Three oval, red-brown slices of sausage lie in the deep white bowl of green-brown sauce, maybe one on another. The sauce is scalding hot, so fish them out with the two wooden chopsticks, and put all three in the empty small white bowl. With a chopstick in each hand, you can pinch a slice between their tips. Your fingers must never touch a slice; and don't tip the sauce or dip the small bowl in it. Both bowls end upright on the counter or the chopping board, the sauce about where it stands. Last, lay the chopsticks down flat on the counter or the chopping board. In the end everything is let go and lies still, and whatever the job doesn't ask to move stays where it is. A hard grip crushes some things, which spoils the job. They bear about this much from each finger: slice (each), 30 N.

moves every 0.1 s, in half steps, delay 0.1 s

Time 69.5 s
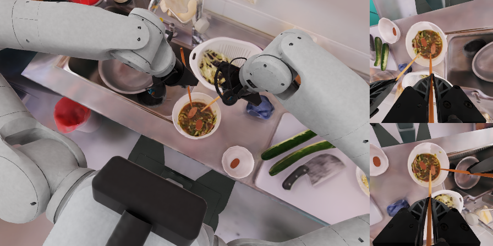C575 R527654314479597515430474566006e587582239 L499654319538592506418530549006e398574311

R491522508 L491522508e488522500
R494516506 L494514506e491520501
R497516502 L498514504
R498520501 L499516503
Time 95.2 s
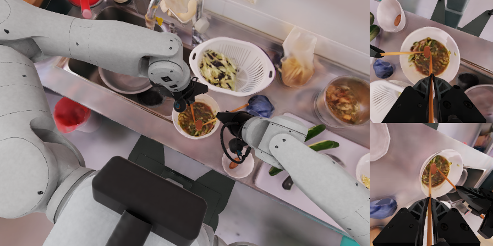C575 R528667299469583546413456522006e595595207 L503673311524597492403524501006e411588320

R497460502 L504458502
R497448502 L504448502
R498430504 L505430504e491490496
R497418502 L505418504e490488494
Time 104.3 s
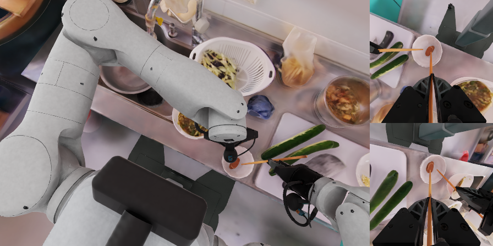C575 R562662262467583545414453522007e574576160 L536668276525597492403525501006e452589322

R490406515501500495494e478454494 L478406513
R482410513499498494494 L471404517
R491446508500498493494 L480440514e472482503
R505482504501498495494 L492478507e489500502
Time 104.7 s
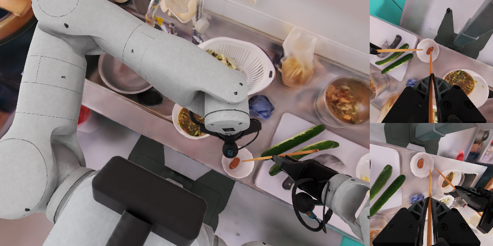C575 R559647264467583545414454522007e571571159 L533652279525596493403526501006e448583322

R507500500 L494502497
R508500502e499492503 L495502499
R505500501e497490502 L495502499
R509500499 L495500499
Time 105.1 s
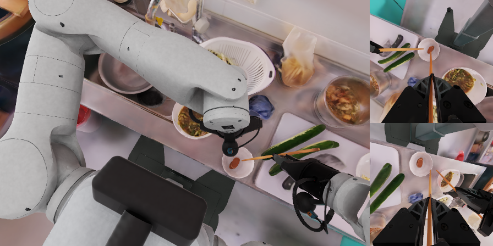C575 R559646265467583545414454521006e570571159 L533651279526596493403526501006e447583322

R505500501 L495500499
hold
hold
hold
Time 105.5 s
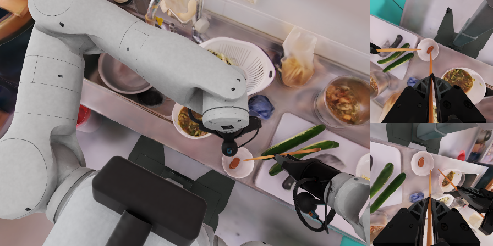C575 R559646265468583545413455521006e570570159 L532651279525596493403525501006e446583322

hold
R494506501498502504494 L489502504496498500495
R489512502496504509494 L479506508493498500495
R486518504497504511494 L475508512491496501495
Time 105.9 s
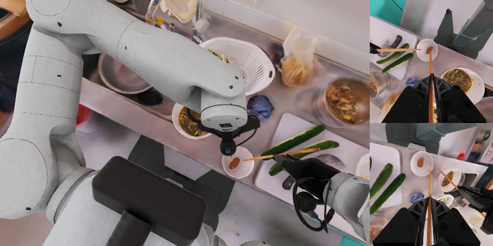C575 R558647265466583545415453523006e571569160 L530652280525596491403525500006e443584323

R487520501495504512494e508482518 L472508512489494502495
R484520500495504512494e510478522 L473508513490494499495
R488518500494504510494 L475508512490494499495
R491512501495504508494 L483506507493496500495
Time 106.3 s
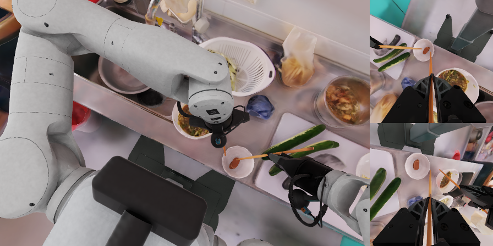C575 R556650266462581544419448526006e573568163 L525653282525596486403525496006e436586324

R489512502497504506494 L483504507493496500495
R488514503496504509494 L477506509491496501495
R484518500495504512494e512492521 L474508511491494501495
R484518500495504512494e512490521 L474508511490494499495
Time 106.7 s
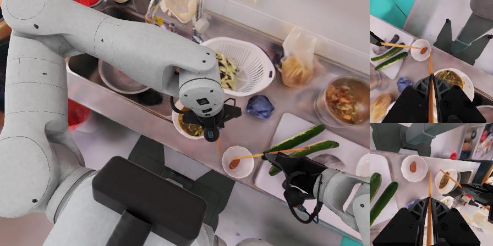C575 R554652266458580544423443530006e575568165 L521654283526595481403525492006e430588324

R486518499494504510494 L473508509490494499495
R485518502494504510494 L472508512491494501495
R489512502495502508494 L482506508493496500495
R488510503498502508494 L482506508493496500495
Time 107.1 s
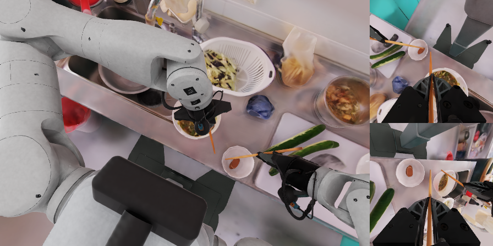C575 R551655266454578542428439534006e577568168 L516655285527593476404524487006e422591323

R485512502496504509494 L476508507493496500495
R479516501495506512494e512500516 L473508509491494501495
R482518501494506510494e512500516 L473508509490494499495
R481518500494504510494 L474510511490494499495
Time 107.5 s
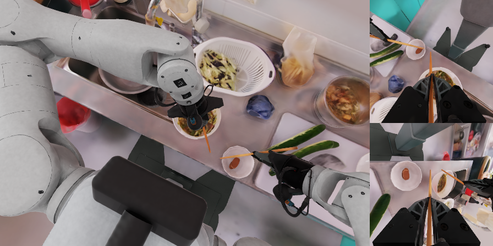C575 R548658267450576542434435538006e579569170 L511656287528592471404524483006e416592321

R482516501494504510494 L471510510491494501495
R487512501496504509494 L479508508494494501495
R487512501498504508494 L481508507493494500495
R482514501496504509494 L476510507490494499495
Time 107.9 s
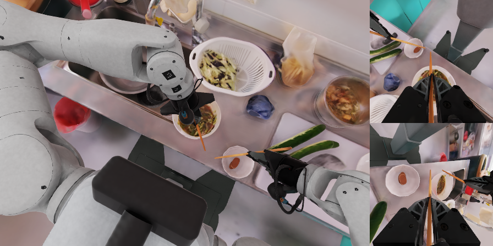C575 R545660267447574541439433541006e581571172 L507657289529590468405523478006e409594319

R478514499494504510494 L470510508491494501495
R479516501494506510494 L470510508491494501495
R479516501494506510494 L472510507490494499495
R478516499493506511494 L473512509490492499495
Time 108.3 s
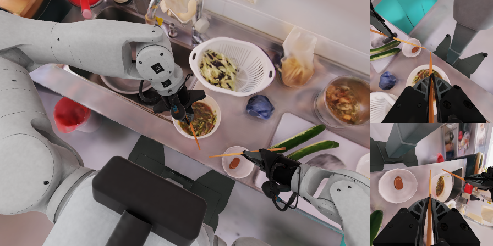C575 R542663268443571541445430545006e583574173 L502659290531587463406522474006e402595316

R486512499495504508494 L479508508494494501495
R484512500495504508494 L479508508494494501495
R481514500494504510494 L477510509493494500495e473514481
R477516500494506510494 L471512510490492499495e468514477
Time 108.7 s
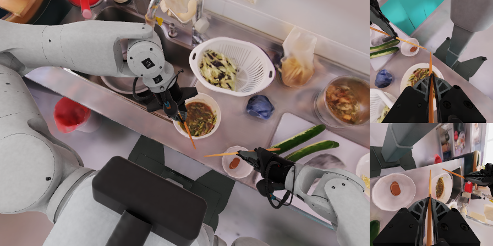C575 R538665268440569541451428550006e585577174 L497660291533585460407521469006e397596313

R477516500494506510494e508510509 L473512509490492499495
R473514497494504510494 L472512512491490501495
R474512499494506510494 L473512509491492501495
R481510500495504508494 L479510508493494500495
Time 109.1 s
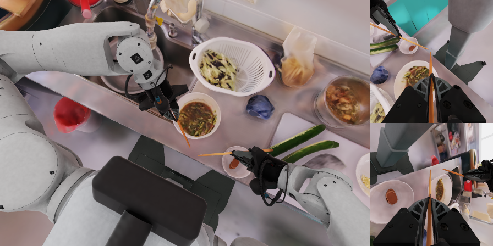C575 R534668269438566541459427555006e587581176 L491662293536582456409520463006e390597308

R480510498496504509494 L479510508495494499495
R477512500494506510494 L477512509492492498495
R474514499494506510494 L473514509490490499495
R474512499494506510494 L473514509491490501495
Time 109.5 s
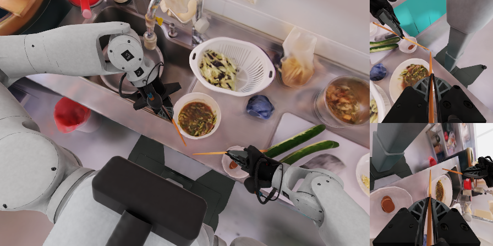C575 R530670269435564542465427558006e588584177 L487664294539579453411519458006e386598304

R473512497493506511494 L473514509493492500495
R471514498493506511494 L473514509492492498495
R480510498495504508494 L481510507493492500495
R480508498495504508494 L482512508494492501495
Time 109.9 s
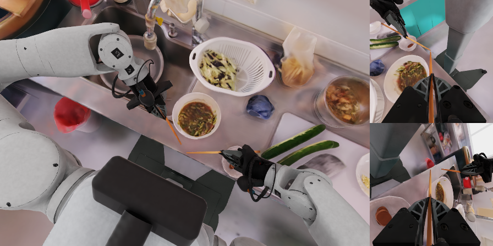C575 R526672269433561542472427562006e588588178 L482666296542576451414517453006e382597301

R477510500495506508494 L479514508493492500495
R471512498493506509494 L474516511492490498495
R468512498493506511494 L473516509492490498495
R469512499493506511494 L473518509490490499495
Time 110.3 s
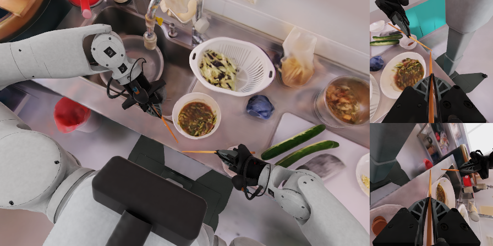C575 R522674270432559543480428566007e589592178 L478668297546573450417516447006e380597297

R471512498493506509494 L475516508491490501495
R474512499493508509494 L477518509493490500495
R469512499493508511494 L478518510492490498495
R467512499493508511494 L476522510492488498495
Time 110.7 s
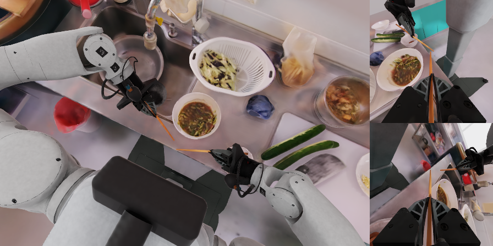C575 R518676271431557545487429570007e589596179 L474670299550570448420515442006e378597295

R468512500492508510494 L476522510492488498495
R468512498492508510494 L476522507490488499495
R474508499494506510494 L483518507493490500495
R474508499494506510494 L483518507495490499495
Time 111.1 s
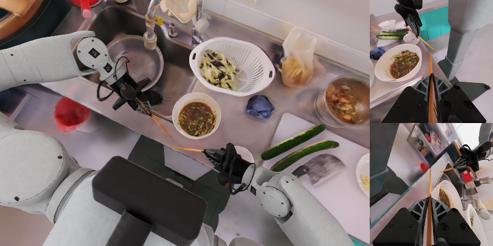C575 R512679271430555546495432573007e589602180 L470674300555566449424513436006e376597293

R474512504493510509494 L483520507495490499495
R470514504492510510494 L479526508493488500495
R467512503493510511494 L482524508490488499495
R469512502493510511494 L479526508490488499495
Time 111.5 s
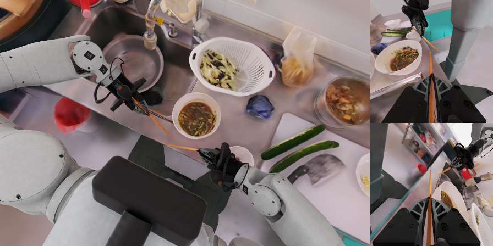C575 R507681273431553549506436577007e588607180 L466678302560562450430510429006e375597291

R481508500495506508494 L487518505495492499495
R482510501494506506494 L489518502495492499495
R480514505494510506494 L489520504495490499495
R473516505494510510494 L484526505493488500495
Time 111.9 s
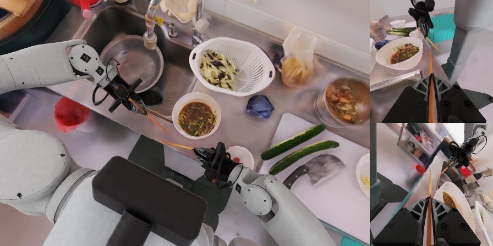C575 R504683274431552551512439578007e587612181 L464681303564559451434509425006e375597291

R474518506493510511494 L485526506492486498495
R476518507492512510494 L486526504492488498495
R477518509493512509494 L487526501493490500495
R479520508493512509494 L489524502492488498495
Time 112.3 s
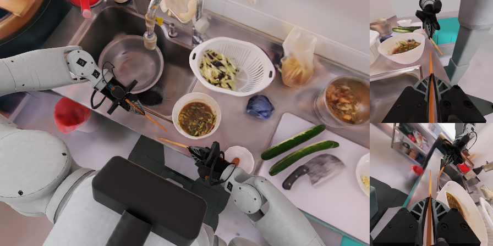C575 R500687276432550555522443579007e585618181 L462685305569556454441506420006e375598291

R480520509493512509494 L489524502492488498495
R482518508493512509494 L488526500493490500495
R483518507495510508494 L492524498495492499495
R487514505496506505494e485524495 L495518499495494499495
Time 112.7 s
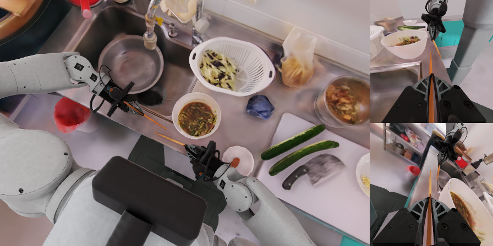C575 R496691278435548559533448579007e582624181 L460690305574552457448504415006e375599292

R490514503498504504494e485520495 L495516499496496500495
R496514505499504503494 L497518499497496499495
R495516503498504501494 L497520499
R495514503497504502494 L496518498498498501495
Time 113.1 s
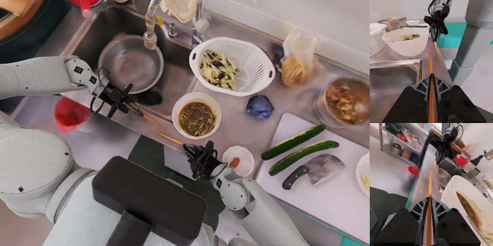C575 R496694279436548560535449579007e580628181 L459692305575551458450502413006e376600292

R494512501 L499516498498496501495
R494512501499502503494 L499514498
R494510501499502503494 L496514498497498499495
R493510500 L497512499
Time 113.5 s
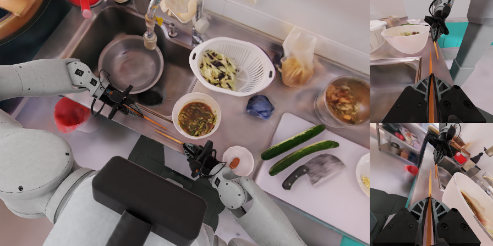C575 R495696280437548561538450578007e579630181 L459695305576550460452502412006e377601293

R494508501499502503494 L499514498
R496508500 L499510498
R495508499498502501494 L499510498497498499495e500512496
R495506499 L499510498e500512496
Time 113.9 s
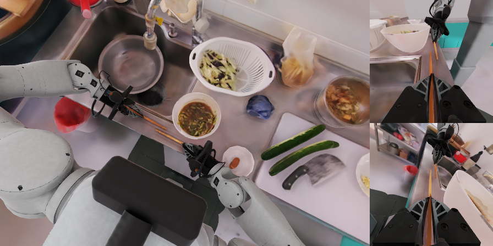C575 R495698280438548562539451578007e578631181 L458696306577550460453502412006e377602294

R493504500499502503494 L496512493
R495506499 L497510495
R495506499 L500508500
R495506499 L500508500500498500495
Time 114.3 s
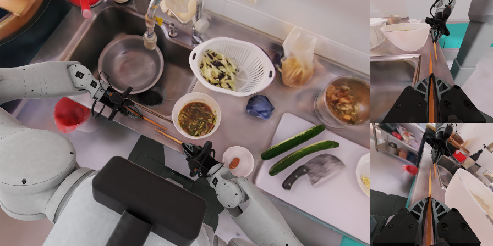C575 R495699281438548562541452578007e577632181 L458698305577549460454501411006e377604293

R493504500499502503494 L500508500
R494504501 L499508498
R495506499 L499508498
R495506499 L499510498498498501495
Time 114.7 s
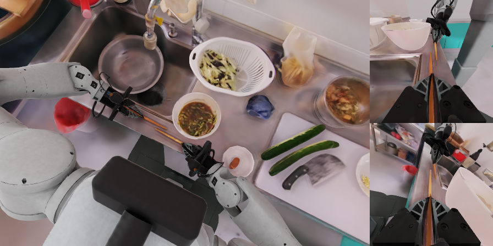C575 R494700281438548563542452577007e577633181 L458699306578549461455501411006e377604294

R495504499498502501494 L499510498
R496504500 L498508497
R495502499 L499504498
R495500499
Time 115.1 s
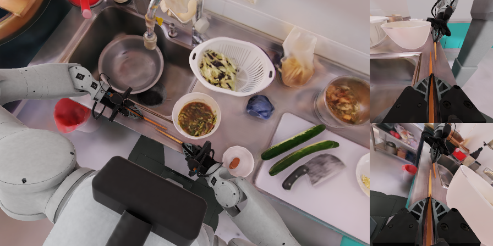C575 R494701281439548563542452577007e576634181 L458700306578549461455500410006e378604294

R495500499
R495500499
hold
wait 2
R500500500500500500516 L500502500499500498517
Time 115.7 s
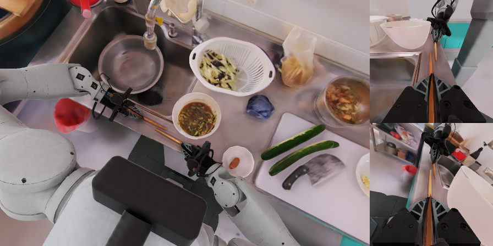C575 R494701281439548563542453577007e576634182 L458700305578549461455500410006e378605294

R500500500500500500516 L500500500499500498517
R500500500500500500512 L499500498500500500513
L500500500
hold
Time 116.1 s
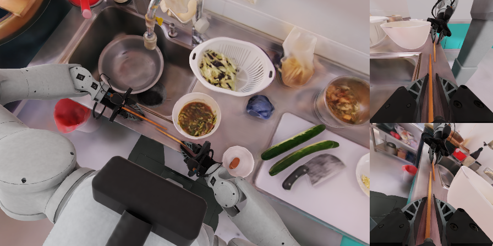C575 R494701281439548563542453577021e576634182 L458700305578549461455500410021e378605294

hold
hold
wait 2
R505482497 L500482500
R510466494 L498466501
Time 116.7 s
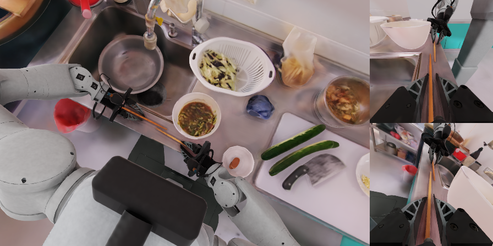C575 R494701281439548563543453577021e577633181 L458700305578549461455500410021e378604293

R523444489 L493440509
R530430484 L487424513
R538422482 L476412519
R542420480 L471410522
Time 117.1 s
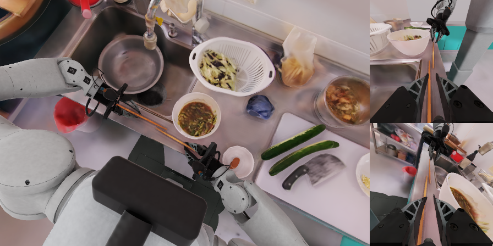C575 R499690278439548563543454577021e582622179 L455688306578549460455499411021e374598289

R543424479 L470414524
R541428478 L471416522
R522458487 L483450515
R505486497 L496482509
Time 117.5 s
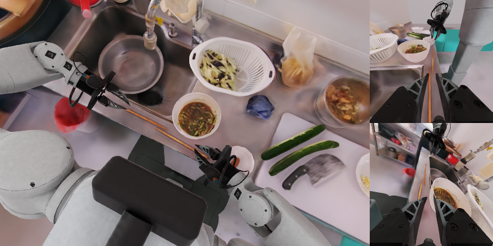C575 R507675274439548563543453577021e588603178 L449671310578549461456500410021e370591281

R498496501
hold
hold
hold
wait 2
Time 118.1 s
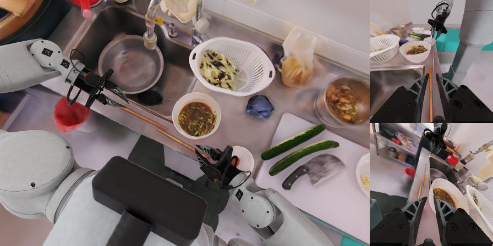C575 R507675274439548563543453577021e588601178 L449671310578549461456500410021e369590281

hold
hold
hold
hold
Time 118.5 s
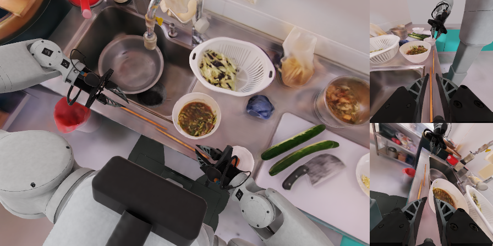C575 R507675274439548563543453577021e588601178 L449671310578549461456500410021e369590281

hold
hold
hold
hold
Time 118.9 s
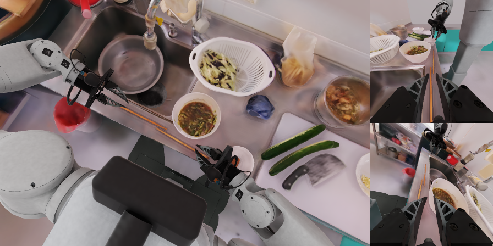C575 R507675274439548563543453577021e588601178 L449671310578549461456500410021e369590281

hold
hold
hold
hold
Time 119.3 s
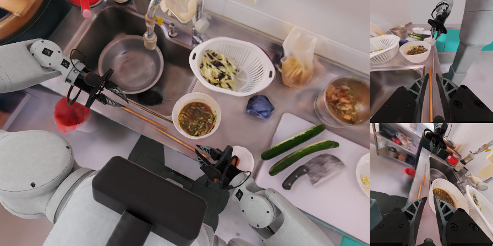C575 R507675274439548563543453577021e588601178 L449671310578549461456500410021e369590281

done
